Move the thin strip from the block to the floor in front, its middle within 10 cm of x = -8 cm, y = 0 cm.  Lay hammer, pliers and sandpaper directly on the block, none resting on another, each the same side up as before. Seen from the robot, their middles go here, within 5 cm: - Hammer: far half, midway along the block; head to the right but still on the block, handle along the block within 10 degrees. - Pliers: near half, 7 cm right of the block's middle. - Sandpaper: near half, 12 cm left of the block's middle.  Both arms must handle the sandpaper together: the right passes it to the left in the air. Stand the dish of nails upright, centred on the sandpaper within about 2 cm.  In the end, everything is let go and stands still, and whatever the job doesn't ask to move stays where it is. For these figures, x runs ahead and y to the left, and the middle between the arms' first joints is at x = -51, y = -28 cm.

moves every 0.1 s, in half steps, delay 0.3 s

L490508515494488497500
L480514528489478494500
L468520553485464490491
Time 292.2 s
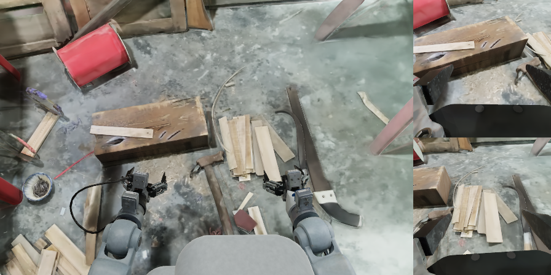C568 R562800346486557581599501517102e604746198 L459800346516558580598498482102e433749196

L456526567482454487491e569558589
L455528577480448486487e558554614
L453530578478448488492
L460532580478448485489
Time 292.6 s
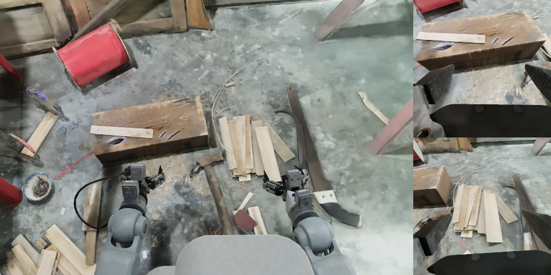C568 R562800346486557581599501517102e604746198 L450807355498568573599490513094e442757209

L456532581478450488493
L456534578476450487489e557510657
L453534578476448487493e554492662
L449532580476446487489
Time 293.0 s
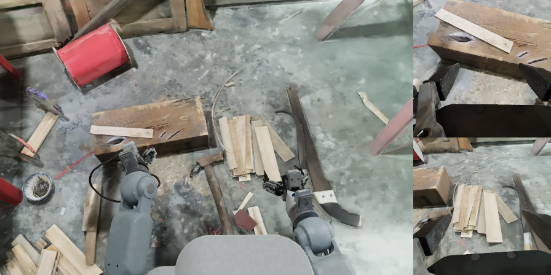C568 R562800346486557581599501517102e604746198 L440815369480581556585487550081e452762237

L455536577476446484492
L459534570478450485490e504438663
L464534560479454487494e478424652
L467524543483468494494
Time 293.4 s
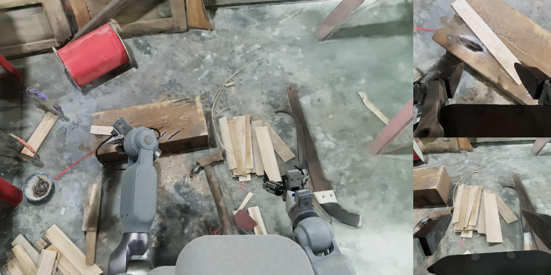C568 R562800346486557581599501517102e604746198 L430821382471589535563490577071e459758264

L480516528487480496500
L490512510492490497500
L493506501e483488514
Le484498501
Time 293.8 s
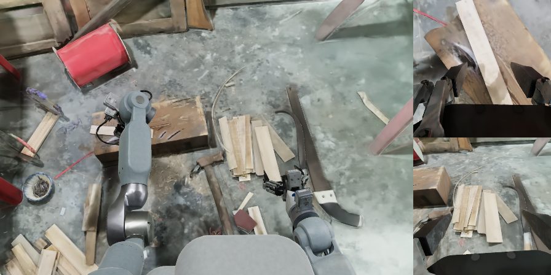C568 R562800346486557581599501517102e604746198 L425826391471594517541496591063e458747287

L494498500
hold
hold
hold
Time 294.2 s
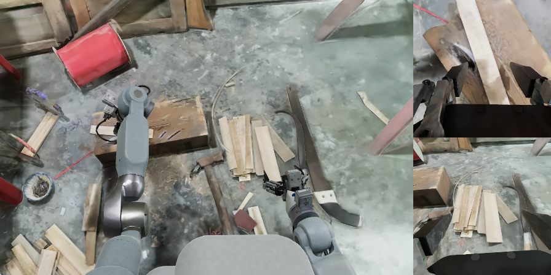C568 R562800346486557581599501517102e604746198 L424826391471594516540497591063e456745290

hold
L479500501503500506500
L458502502505500511500
L434504500508502517500
L426506499508502520500e455512477
L439504498507500516500e456506484
L453502501504502513500
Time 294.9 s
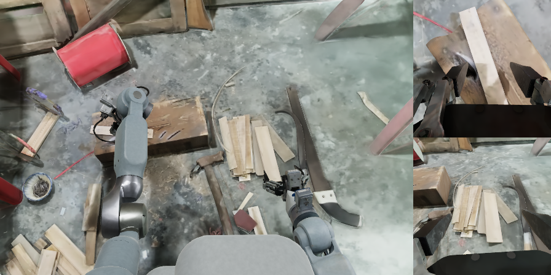C568 R562800346486557581599501517102e604746198 L415826392464591520541496591063e453745289

L480504500501502507500
L493504496
L500502497
L499502499
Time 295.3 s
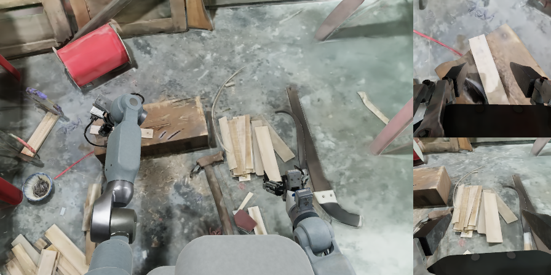C568 R562800346486557581599501517102e604746198 L407826392457587523541496591063e448746287

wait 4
L504502499500498497500
L511504497
L517506497499496496500
L521508499499496493500
L520506500499496493500e493492510
L517504500497496494500e489490511
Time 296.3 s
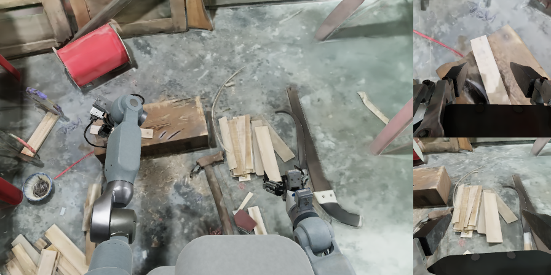C568 R562800346486557581599501517102e604746198 L408827391457588522540497592063e448746287

L510500499497496497500
L511502500
L516504502499496496500
L523506500499496493500
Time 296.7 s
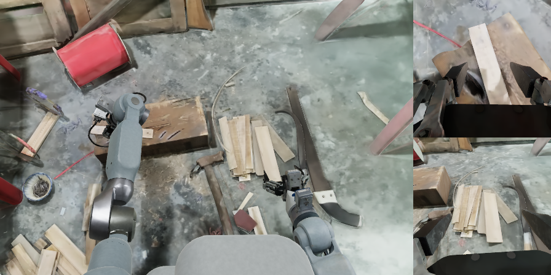C568 R562800346486557581599501517102e604746198 L412828391461590519537496593063e448745289

L521502502499496493500
L518504499499496493500e491490508
L520504500499496493500e490490510
L508500500497496497500
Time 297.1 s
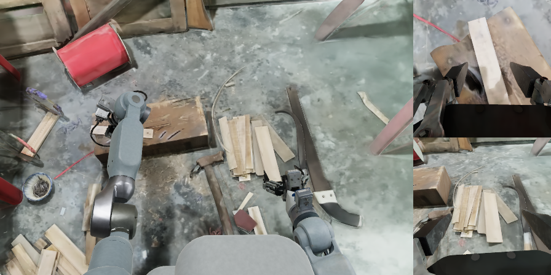C568 R562800346486557581599501517102e604746198 L415830391464592517534496594063e448744290

L511502500
L517504500499496496500
L521508499497496494500
L520506500499496493500
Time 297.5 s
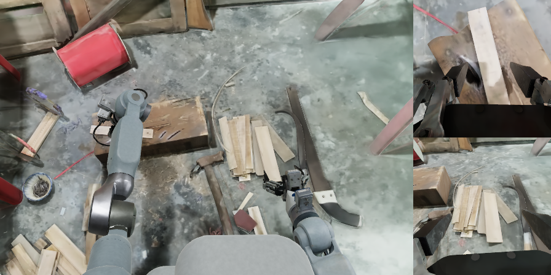C568 R562800346486557581599501517102e604746198 L416830390465592516532496595063e448742292

L520504500499496493500e493490510
L520504500497496494500e491490508
L504504501
L500510500
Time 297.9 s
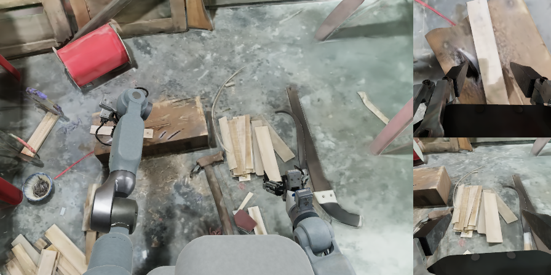C568 R562800346486557581599501517102e604746198 L421832390470594514529495596063e449741293

L501510499
L504508501
L504506504
L506506503e491496503
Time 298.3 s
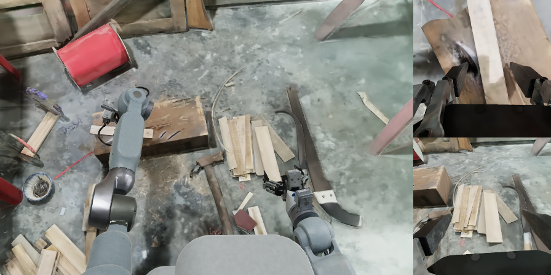C568 R562800346486557581599501517102e604746198 L421834389469594512528497596063e448740294

L506506503e489496503
L496504504
L497504503
L500506503
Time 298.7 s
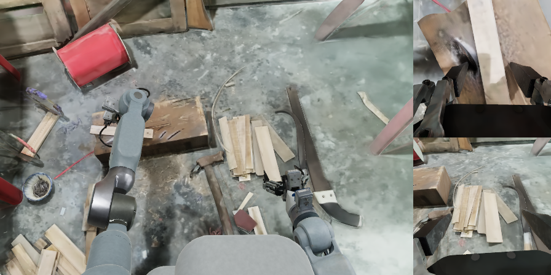C568 R562800346486557581599501517102e604746198 L422835389470594512528497596063e448739295

L503506503
L503506503
L500500500
hold
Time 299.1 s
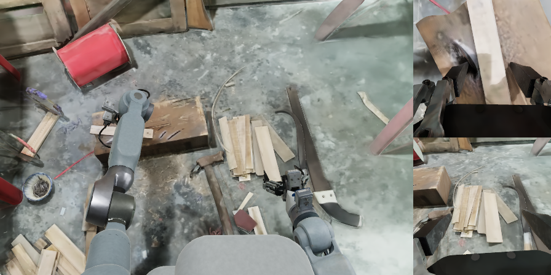C568 R562800346486557581599501517102e604746198 L421836390469594512528497596063e447738296

hold
hold
hold
L501500499
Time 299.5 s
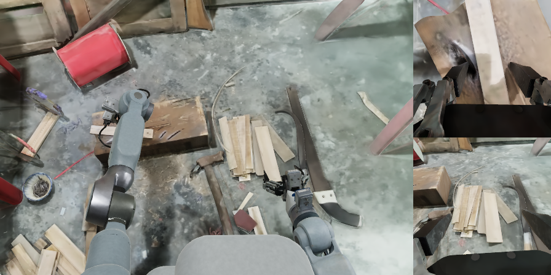C568 R562800346486557581599501517102e604746198 L421836390469594513528496596062e447738296

L500498500500500500460
L500498500500500500460
L500500500500500500460
L500502500500500500464
L500500500500500500464
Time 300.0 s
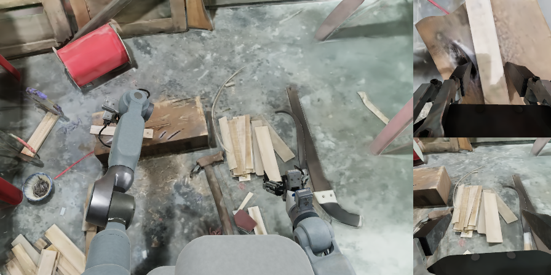C568 R562800346486557581599501517102e604746198 L421836390469594512528496596037e447738296

L500500500500500500464
L500482500
L500464500
L501444504
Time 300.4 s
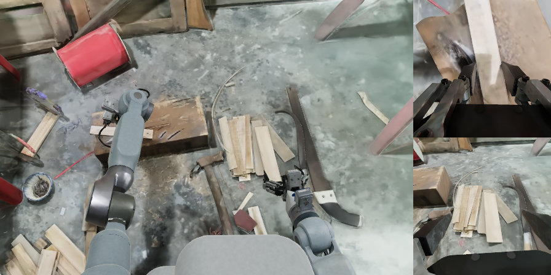C568 R562800346486557581599501517102e604746198 L421836390469594512528497596037e446739295

L501436507
L501458507e482498495
L500484506e486496500
L497496500
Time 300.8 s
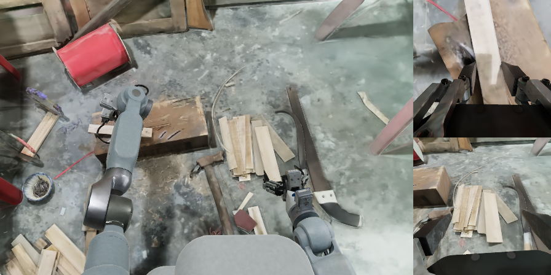C568 R562800346486557581599501517102e604746198 L421827389469594512528497596037e445740294

L501496501
L500496503
hold
hold
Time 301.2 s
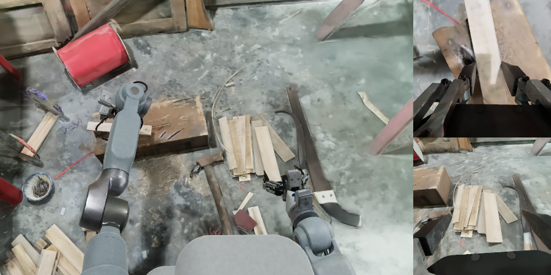C568 R562800346486557581599501517102e604746198 L421826390469594512528497596037e442741291

L509498478500506500490
L519498454500514500490
L532514419500526500490
L543524397500534500490
L549528383500538500490
L553526382500538500490
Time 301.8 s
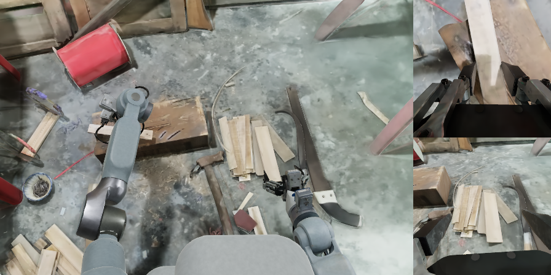C568 R562800346486557581599501517102e604746198 L424825382471594515536497593037e439746282

L553526379500538500490
L554528381501538499490
L544558402501532499490
L532586421500526500490
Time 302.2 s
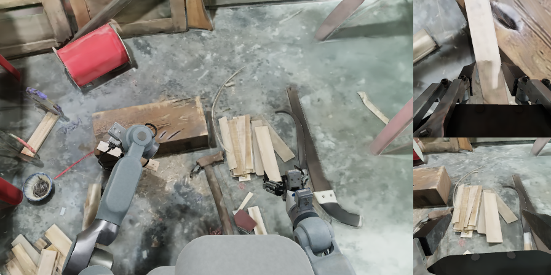C568 R562800346486557581599501517102e604746198 L435832356476594523561497579037e430755256

L518600452497514500490
L502602476
L497578494
L500556497
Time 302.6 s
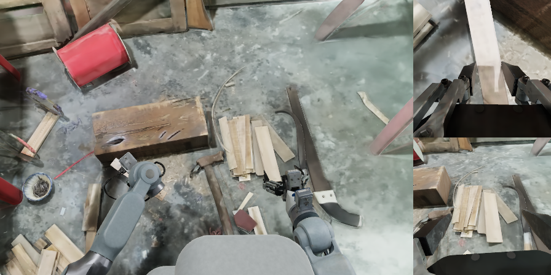C568 R562800346486557581599501517102e604746198 L440846344480594526572496569037e426756244

L501540501
L503538500
L503524500
L503508500
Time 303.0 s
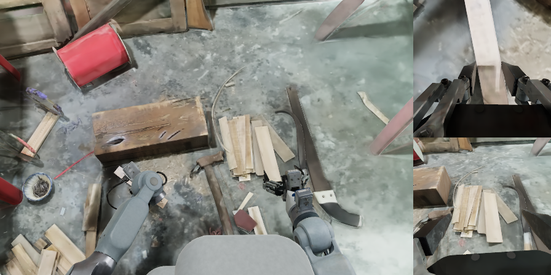C568 R562800346486557581599501517102e604746198 L440859344480594526572497569037e428757244

hold
L504502499
L504502499
hold
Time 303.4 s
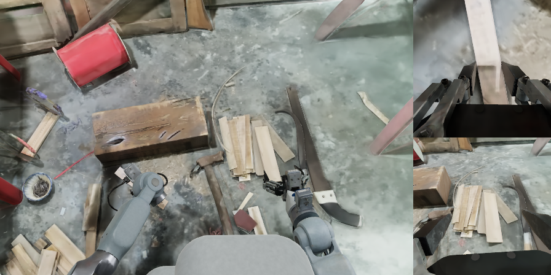C568 R562800346486557581599501517102e604746198 L440861344479594526572497569037e429757245

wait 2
L503502500500500500518
L503502500500500500518
L501502499500500500516
L497500497500500500506
L496500499
L496500499
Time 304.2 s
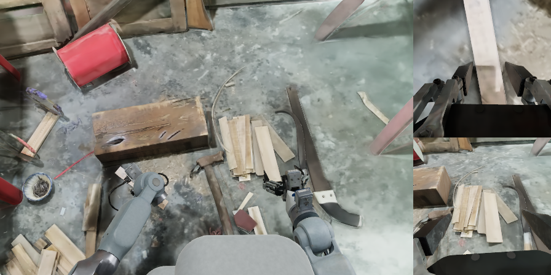C568 R562800346486557581599501517102e604746198 L441861344480594526572497569053e430757245

L496500499
hold
L499470499
L500440500
L535412513500506500500
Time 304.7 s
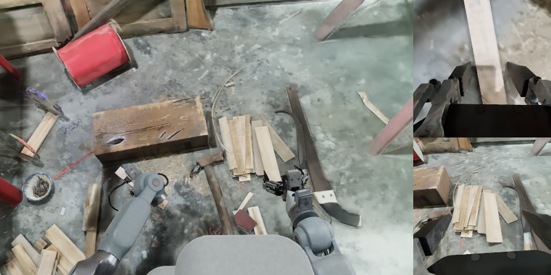C568 R562800346486557581599501517102e604746198 L440860343480594526572497569054e429757244

L569400520500514500500
L616434527499522496500
L642472532499528496500
L649498528497530497505e569516548
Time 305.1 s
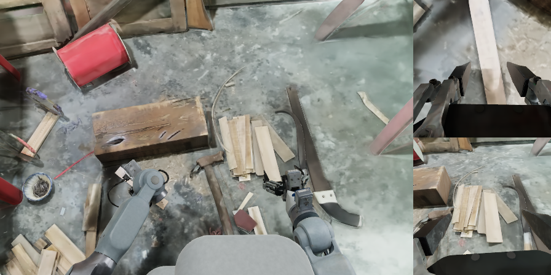C568 R562800346486557581599501517102e604746198 L448846344480595525576499565054e431758246

L642504524496528499505
L641506525494528500505
L641506528494528500500
L631504526496526499500e551488576
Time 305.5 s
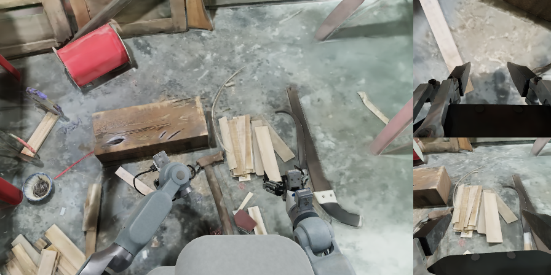C568 R562800346486557581599501517102e604746198 L473845348487596525586498551058e439759253

L621504525496524499500e544480577
L583502523499520501500
L565500515499514501500
L527500508499506501500
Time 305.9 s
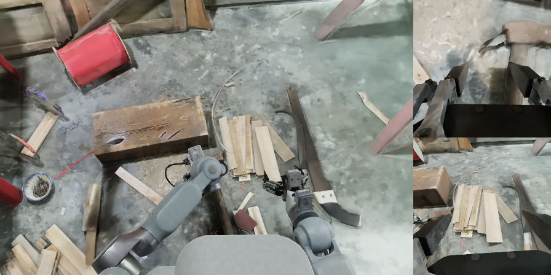C568 R562800346486557581599501517102e604746198 L502847353493597523594499533060e452758264

L513496507e497490520
L503496506e488492517
L497496508
L500496506
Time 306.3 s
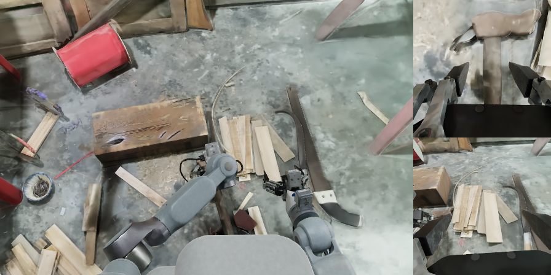C568 R562800346486557581599501517102e604746198 L508847354494597522596500529060e455757270

L500496506
L501496504
hold
hold
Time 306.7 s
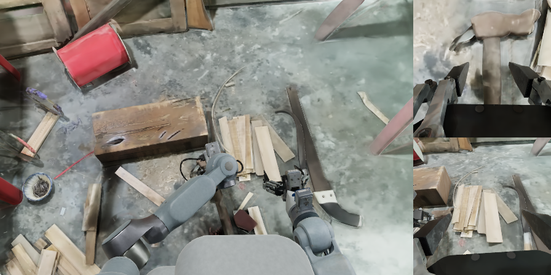C568 R562800346486557581599501517102e604746198 L508847354493597523596500529060e455756271

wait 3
L506520503500502500500
L508540506503504500500
L506552503
L500556497e505488526
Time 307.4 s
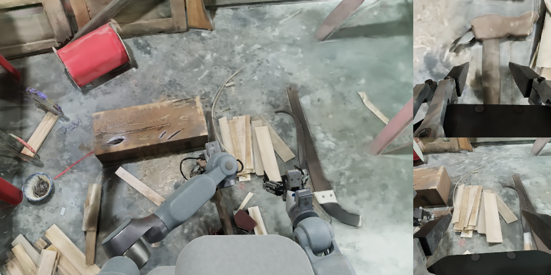C568 R562800346486557581599501517102e604746198 L509849356494597524596499528060e455756272

L499546499e501486530
L491536503
L493522501499500501460
L499508499499500501460
